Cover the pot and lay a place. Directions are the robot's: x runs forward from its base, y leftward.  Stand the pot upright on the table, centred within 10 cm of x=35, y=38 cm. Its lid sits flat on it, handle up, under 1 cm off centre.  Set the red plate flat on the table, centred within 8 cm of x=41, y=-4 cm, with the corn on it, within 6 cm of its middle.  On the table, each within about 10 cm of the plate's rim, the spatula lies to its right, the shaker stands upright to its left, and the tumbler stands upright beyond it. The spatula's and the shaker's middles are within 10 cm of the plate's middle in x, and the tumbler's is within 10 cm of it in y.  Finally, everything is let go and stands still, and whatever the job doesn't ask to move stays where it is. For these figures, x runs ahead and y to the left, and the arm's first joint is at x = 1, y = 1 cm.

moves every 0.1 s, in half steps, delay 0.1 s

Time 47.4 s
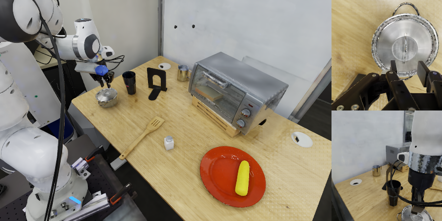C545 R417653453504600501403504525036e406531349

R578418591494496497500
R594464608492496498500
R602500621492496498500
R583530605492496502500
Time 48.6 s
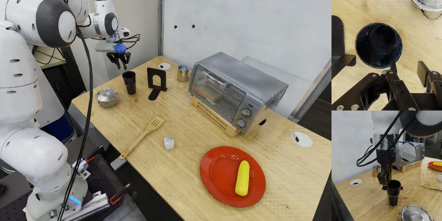C545 R437647477507600499403507525036e416540365

R498496497
hold
hold
hold
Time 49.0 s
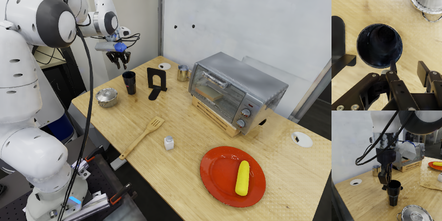C545 R436646477507600498403507523036e416540365

hold
hold
hold
hold
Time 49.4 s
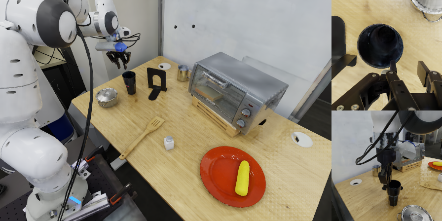C545 R437646477507600498403507523036e416540365

hold
R501520478
R503536457
R502558460
R501570469
R500558484
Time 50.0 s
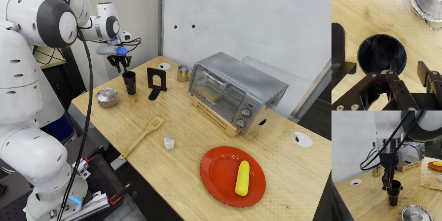C545 R437651473506600496403507524036e417540365

R499548494
R503528501
R506516503505500497500
R506506503505500497464
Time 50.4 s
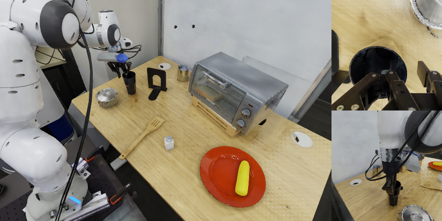C545 R436658471505600495403506523036e418541366

R509504504505500497464
R509504504507500496467
R507504505507500496477
R507504500504500495488
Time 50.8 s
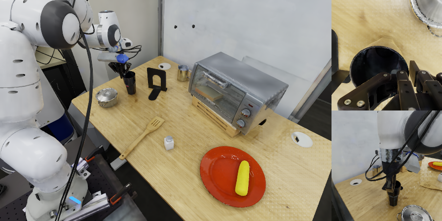C545 R437658472505600497403505523006e418541366

R502504496502500496494
R501504495501500497494
R501504495501500497495
R501504495
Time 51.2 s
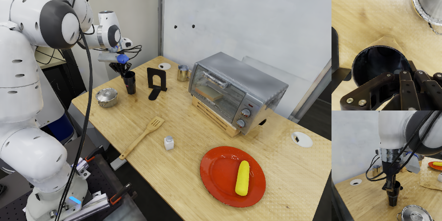C545 R437658472505600498403506523005e418541366

R501504495
R502504496
R502504496
R502504496
R502504496
R502504496
R502504496
R502504496
R502504496
R502504496
R501504495
R510474490
R518446483
R558430453
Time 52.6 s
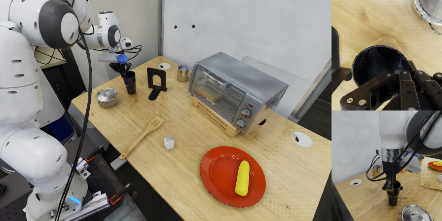C545 R438657472506600499403506524005e417540364

R591418422
R620426392
R629438375
R626454370496500505495
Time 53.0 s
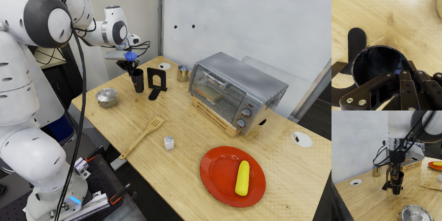C545 R456649461509600500403509524005e418536357

R619464374497500506495
R613472380497498506495
R613474387499498505495
R611484392
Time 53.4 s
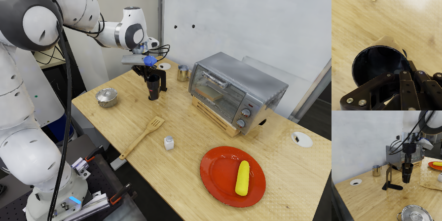C545 R476647444509600497403509524005e419533349

R611494400503498505495
R592508420503498505495
R574520437505498504495
R547530461505498504495
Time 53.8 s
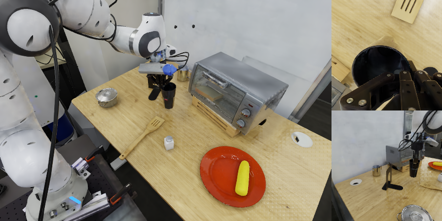C545 R495648427508600496403509524005e421532345

R530538483505498504495
R513540499503498505495
R506538510503498505495
R503530514503498505495
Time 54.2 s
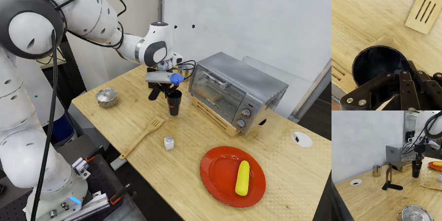C545 R500655422508600496403509524005e424533346

R503522514
R503514514
R502510512
R502504512
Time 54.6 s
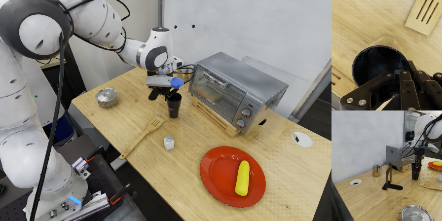C545 R500658422507600496403508523005e426534347

R502502512
R501502511
R501502511
R501502511
R501502511
R501502511
R501502511
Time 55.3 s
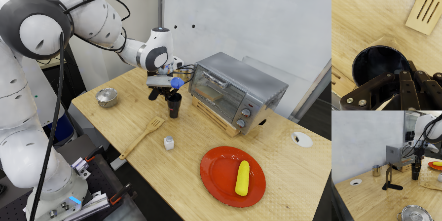C545 R500658422507600497403508523005e426534347

R501502511
R501502511
R501502509
R498500501500500500537
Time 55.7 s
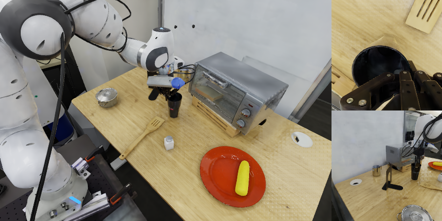C545 R500658423506600498403507523005e426534347

R498498492500500500537
R497498490500500500535
R499494491500500500525
R498474492500500500516
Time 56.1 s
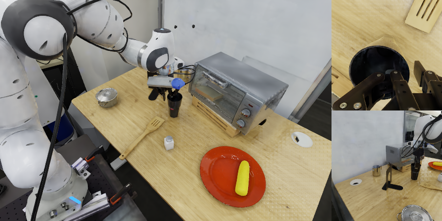C545 R500659423506600498403506523031e427535348

R499456494502500499506
R499422489
R495390482
R491402429498490501508
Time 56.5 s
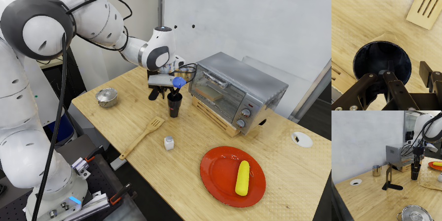C545 R502655424506600500403506523042e425534346

R488424378497478502508
R483468334496462505515
R478504310495450507509
R474526305497444506513
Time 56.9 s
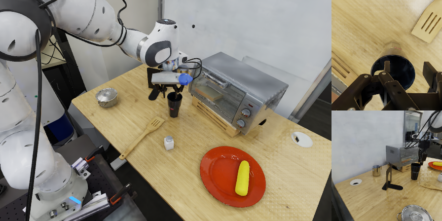C545 R504649408504600500400504506059e420530339

R472536313499440505506
R472542327500446504505
R472544339502452503500
R474538374503470501500
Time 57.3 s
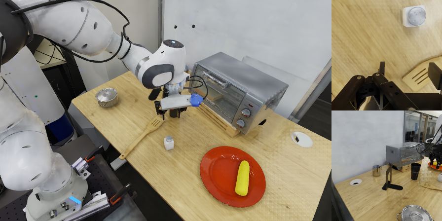C545 R503657381499600498403499478065e417528333

R475534408503484498500
R477514448502492496500
R477500476502496496500
R481488490
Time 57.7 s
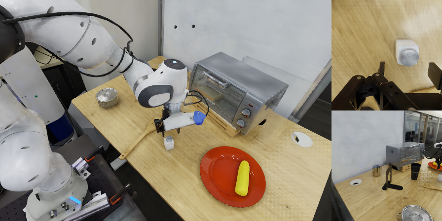C545 R502664371498600499404498471066e417528331

R484484493
R484482493
R484482493
R485484495
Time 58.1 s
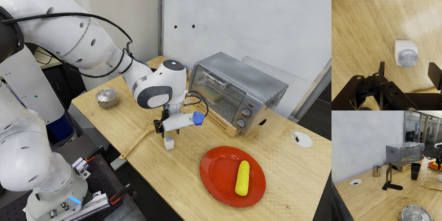C545 R502663371499600499404499471066e416528330

R490488494
R494492497
hold
hold
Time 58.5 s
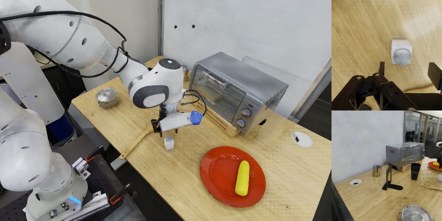C545 R500661370500600500404500471066e414527328

R503504501
R504504500
R504504500
R504504500
R504504500
R504504500
R504504500
R504504500
R504504500
R504502500
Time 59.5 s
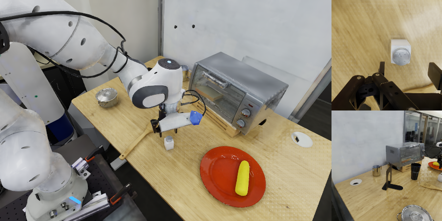C545 R500662370500600500404500471066e413527328

R504500500
R505498501
R504498502
hold
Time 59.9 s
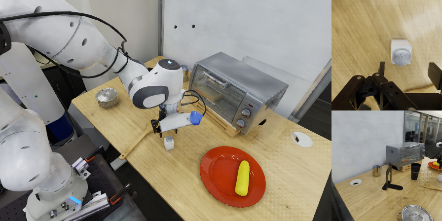C545 R500662370500600500404500471066e414527328

hold
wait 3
R499528498
R501554497500502500500
R501572497
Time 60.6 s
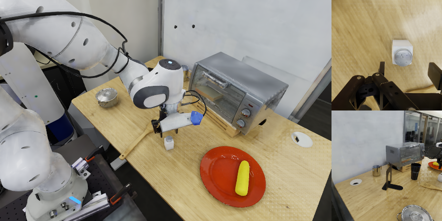C545 R501663370500600499404500470066e416528330

R500580496
R498568497
R496550498
R497528499
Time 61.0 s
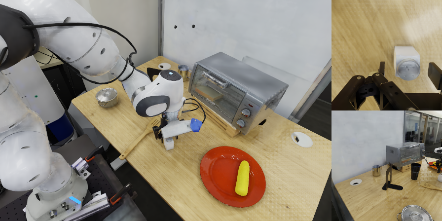C545 R501674369500600498404499471066e422530333

R496512500
R497502502
R497498502
R497498502504504500460
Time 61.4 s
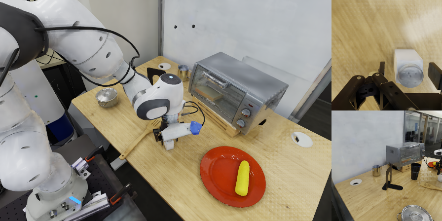C545 R501676369500600498404499471066e424531334

R497498502504504500460
R496498500503502501460
R496500500503502501460
R495500499502500499460
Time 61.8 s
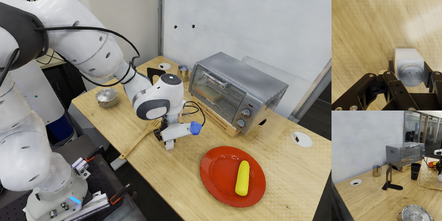C545 R501676369500600499404500472036e424530334

R495500499500500500464
R495500499500500500464
R495500499500500500464
R495500499
